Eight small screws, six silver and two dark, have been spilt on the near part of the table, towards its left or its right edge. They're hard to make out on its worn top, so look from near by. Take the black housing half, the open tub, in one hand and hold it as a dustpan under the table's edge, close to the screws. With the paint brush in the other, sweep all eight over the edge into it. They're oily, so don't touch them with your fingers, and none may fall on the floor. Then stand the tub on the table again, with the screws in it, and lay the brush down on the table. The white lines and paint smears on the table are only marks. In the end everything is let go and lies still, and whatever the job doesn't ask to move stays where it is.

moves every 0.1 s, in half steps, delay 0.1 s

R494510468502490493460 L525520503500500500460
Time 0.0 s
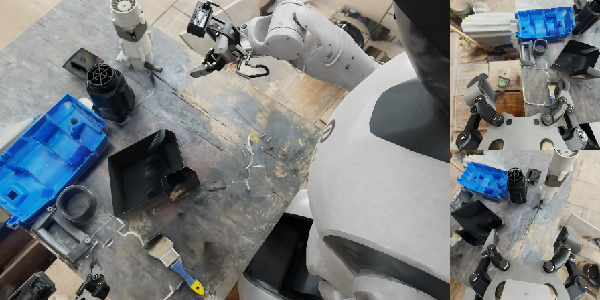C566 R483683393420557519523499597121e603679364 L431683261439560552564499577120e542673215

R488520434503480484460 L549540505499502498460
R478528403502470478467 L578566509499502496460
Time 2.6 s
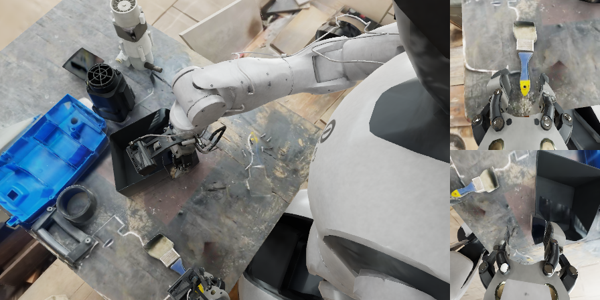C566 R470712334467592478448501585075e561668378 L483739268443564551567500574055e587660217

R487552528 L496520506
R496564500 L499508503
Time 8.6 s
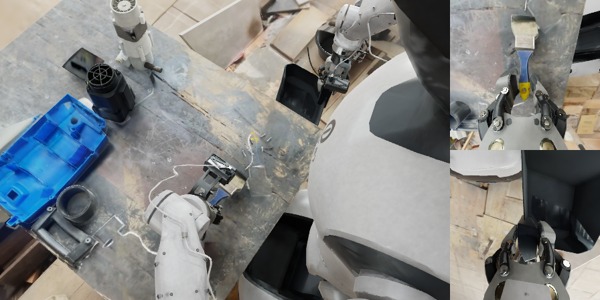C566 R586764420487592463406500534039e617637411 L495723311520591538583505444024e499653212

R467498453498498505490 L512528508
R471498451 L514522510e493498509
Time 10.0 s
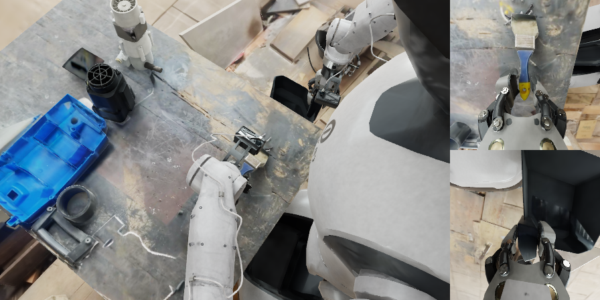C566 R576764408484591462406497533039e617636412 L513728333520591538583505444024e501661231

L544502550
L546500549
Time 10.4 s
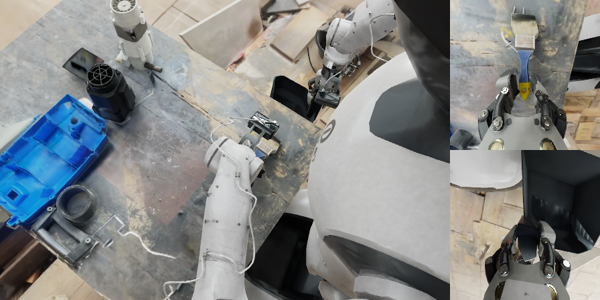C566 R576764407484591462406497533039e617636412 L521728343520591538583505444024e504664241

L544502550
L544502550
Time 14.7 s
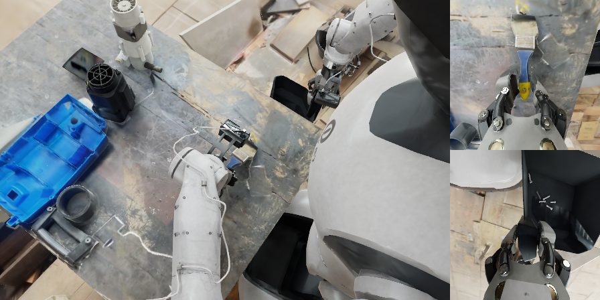C566 R576764407484591462406497533039e617636412 L505729337520590538583505445024e498659236

L540500549
L542502548
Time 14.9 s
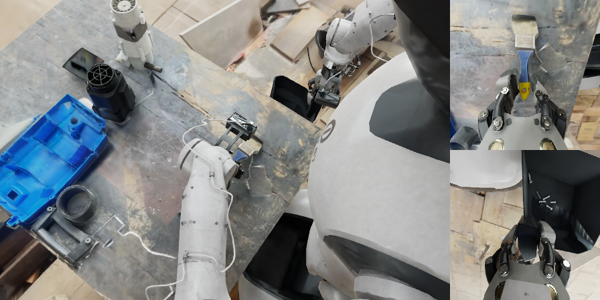C566 R576764407484591462406497533039e617636412 L509728342520590538583505445024e499660240

L541502546
L541502546
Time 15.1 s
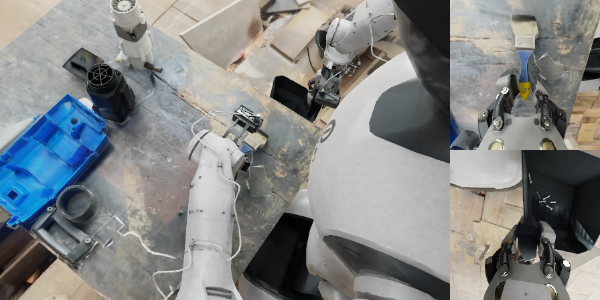C566 R576764407484591462406497533039e617636412 L512728347520590538583505445024e500660245

L541502546
L543502546
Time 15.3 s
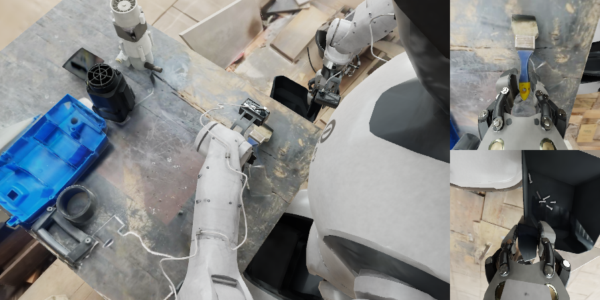C566 R576764407484591462406497533039e617636412 L516728352520590538583505445024e502661250

L543502546
L543502546
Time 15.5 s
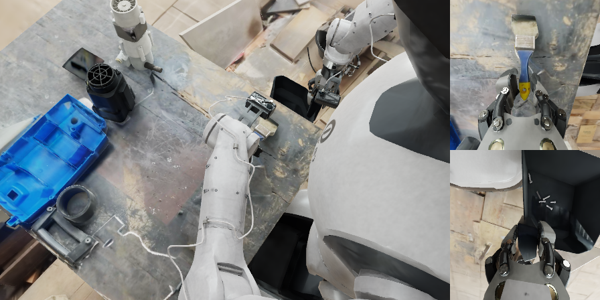C566 R576764407484591462406497533039e617636412 L520728357520590538583505445024e504661255

L543502546e535506549
L543502546e537504548
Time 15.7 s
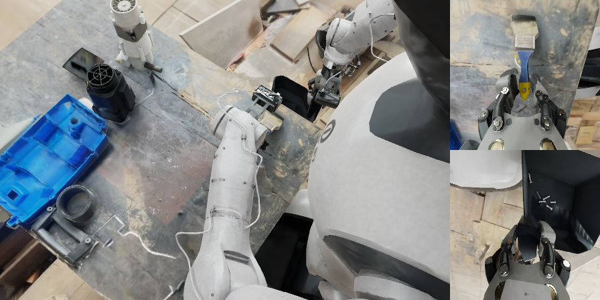C566 R576764407484591462406497533039e617636412 L524728361520590538583505444024e507661259

L546502547
L536502538
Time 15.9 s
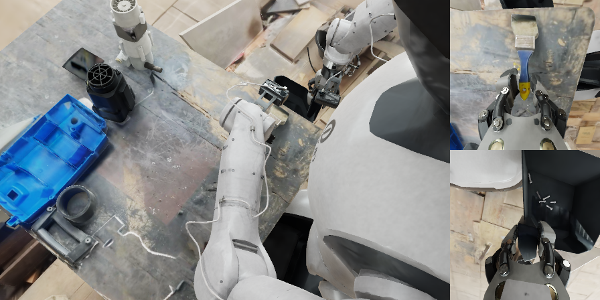C566 R576764407484591462406497533039e617636412 L528728366520590538583505444024e510662264

L530502529
L520502520
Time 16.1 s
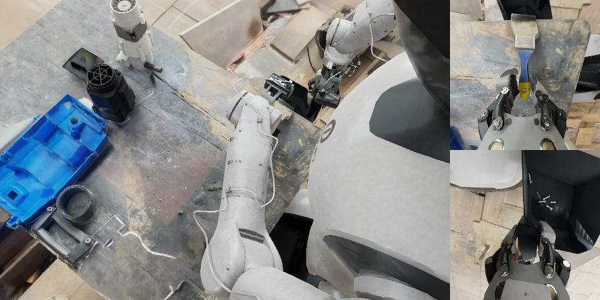C566 R576764407484591462406497533039e617636412 L531728370520590538583505444024e513661268

L515502516
L507494508
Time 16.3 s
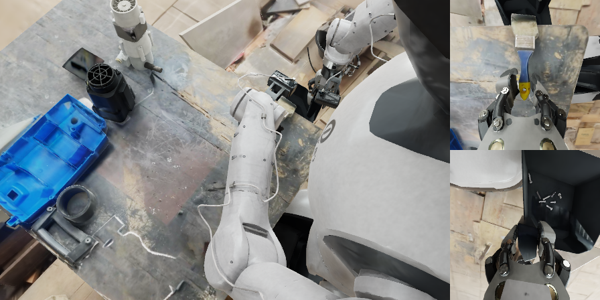C566 R576764407484591462406497533039e617636412 L533728372521590538583505444024e514661270

L503484503
L485472484
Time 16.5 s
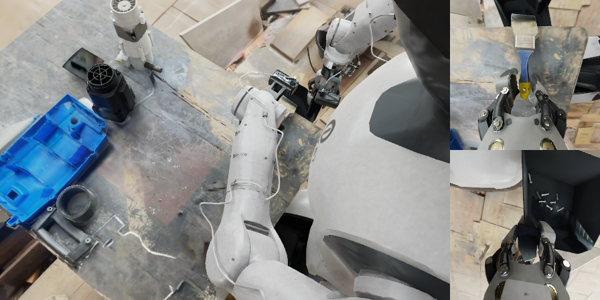C566 R576764407484591462406497533039e617636412 L534728372521590538583504444024e514661270

L468466465
L445480433
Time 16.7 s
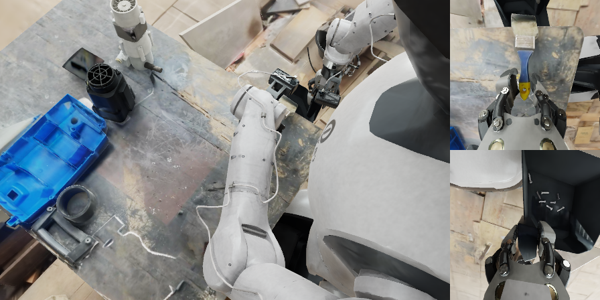C566 R576764407484591462406497533039e617636412 L532725369521590538583504444024e512661268

L435490413
L427500397
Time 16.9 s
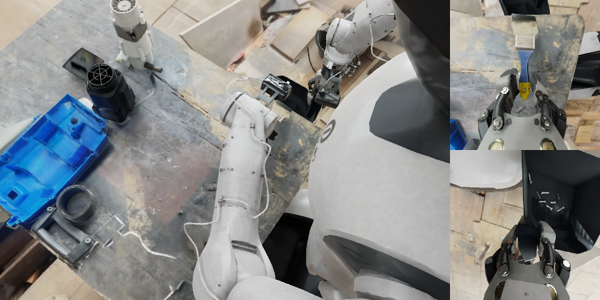C566 R576764407484591462406497533039e617636412 L526723362521590538583505444024e508662260

L431498396
L431498396
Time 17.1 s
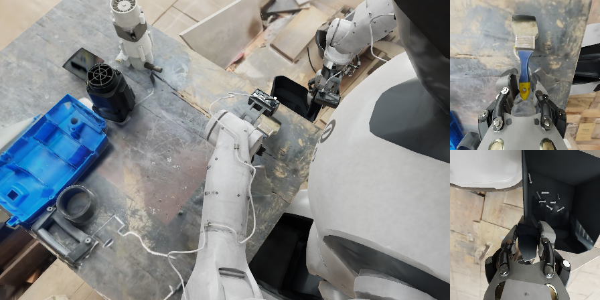C566 R576764407484591462406497533039e617636412 L519723351521590538583505444024e504662249

L431498396
L441498411
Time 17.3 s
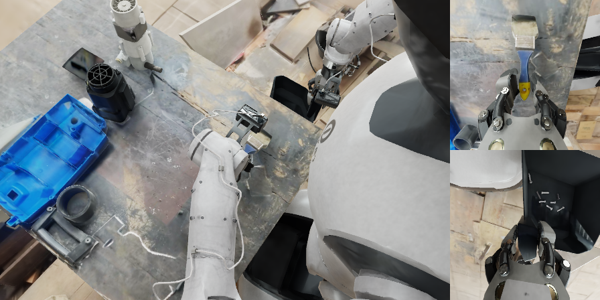C566 R576764407484591462406497533039e617636412 L512723341521590538583505444024e500661239

L451500427
L477500462
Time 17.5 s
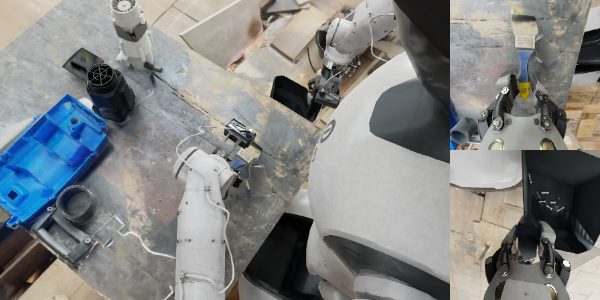C566 R576764407484591462406497533039e617636412 L505723332520590538583505444024e499659230

L493500488
L505498502
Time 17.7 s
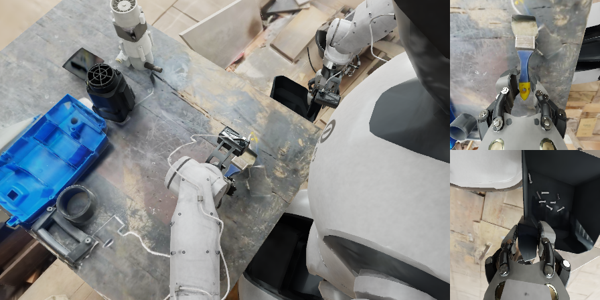C566 R576764407484591462406497533039e617636412 L503723328520590538583505444024e498658227

hold
hold
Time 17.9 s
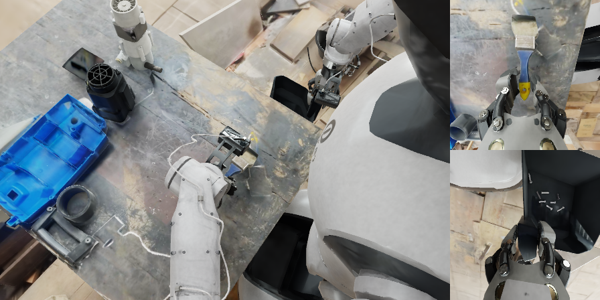C566 R576764407484591462406497533039e617636412 L503723329520590538583505444024e498658226

R517500521 L495510474507496495490
R531500544 L487518447514490491490
R548494570 L477530421515486488490
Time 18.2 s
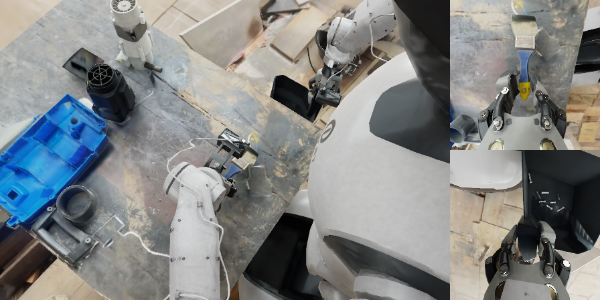C566 R578764409483591461406496533039e617636412 L503723326522588542584505446024e499658222

R549486578 L480528418518486487490
R527444560 L478532412517486487490
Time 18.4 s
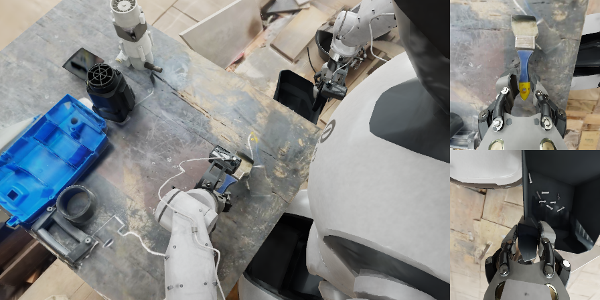C566 R583763415483590461406496533039e617635412 L500726319523584550587505451024e502656212

R505406537 L478532412517486487490
R491386516 L476534413517484487490
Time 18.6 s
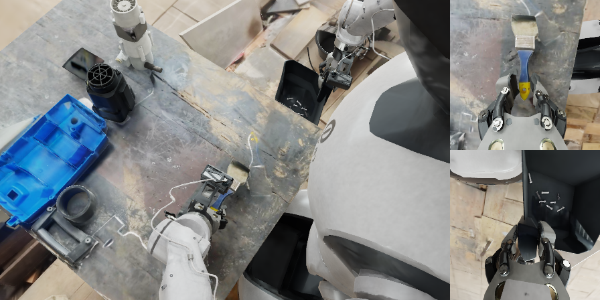C566 R584756421483591462406496533039e618629414 L498728311525578557589505455024e505653203

R495388510 L475534411517484487490
R495388510 L478536414517484487490
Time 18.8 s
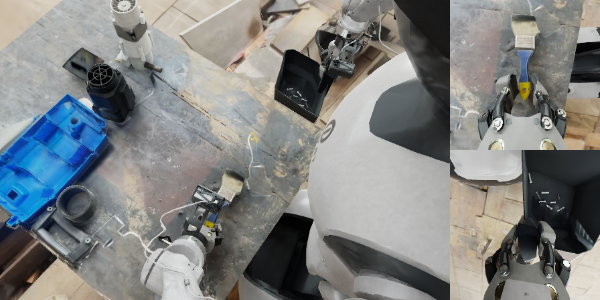C566 R583745422482591462406496534039e618618416 L496731303525573564592503460024e507650197

R495388510 L477538417515484488490
R485394495501500497490 L484544442507490491490
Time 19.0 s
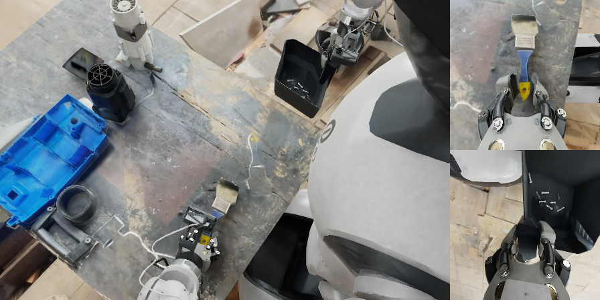C566 R582733423483591462406496533039e617606417 L494734295525567570594502465024e509648193

R471400481 L492550467502496495490
R450438448500504500490 L501536491
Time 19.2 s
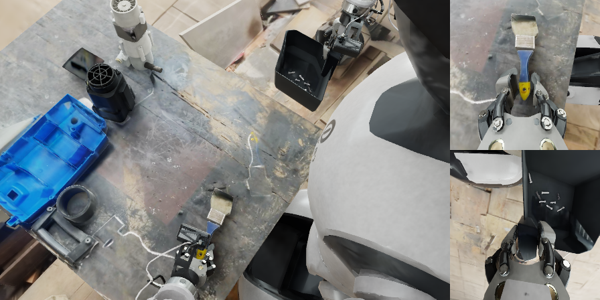C566 R580723422483591462406497534039e616596416 L492738289524564573595501468024e510648192

R438474425502508499490 L503526497
R429492407498506501490e496494500 L503512501
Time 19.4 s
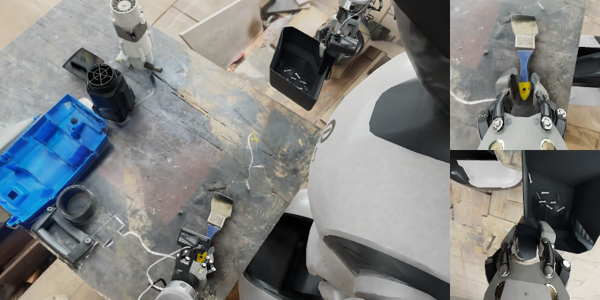C566 R574718416483592463407497536039e615591415 L492741288525564573595500468024e510649193

R426494411499504503490e497508503 L501504502
R431498408500506500490
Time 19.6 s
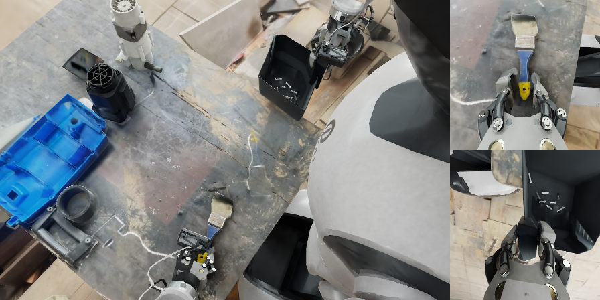C566 R567717407481591464408497539039e615591415 L492742288525564573595500468024e511650193

R432500404498506501490
R423498405499504503490 Le490492502
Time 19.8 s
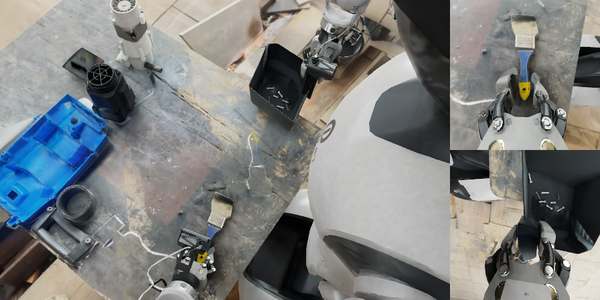C566 R560718398481592465409497542039e616593416 L492742288525564573595500468024e510650193

R424498407499506503490 Le489492500
R423496405497506503490
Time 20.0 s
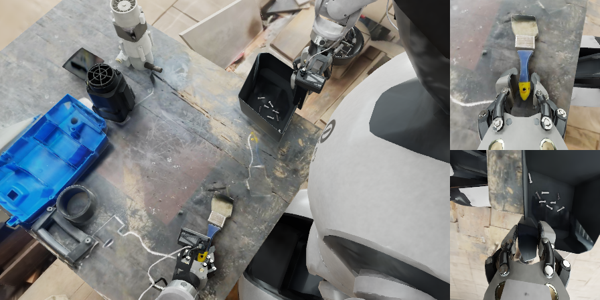C566 R553718389480592466410497544039e616600416 L492742289525564573595500468024e510649194

R424496407497506503490
R426500411497506503490
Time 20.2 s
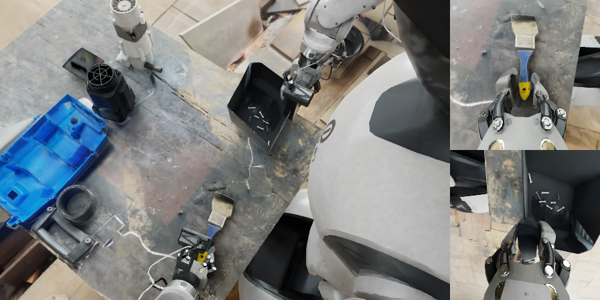C566 R546718380480592466411497546039e617609417 L492742289525564573595500468024e509649194

R429506414497504503490
R454524445
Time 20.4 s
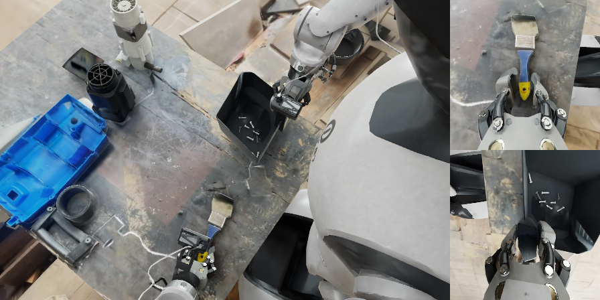C566 R539719371479592467413497548039e617621416 L492742289525564573595500468024e509649194

R475540473
R496540500
